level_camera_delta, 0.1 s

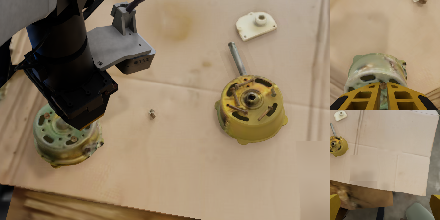R 273 395 272, 1 89 46, 100 1 -4, 94. L -139 655 394, -2 100 -3, 62 -1 -79, 5. Camera 705, -5 86 51, 100 6 0

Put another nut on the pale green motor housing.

R500500500 L501501500500501500495
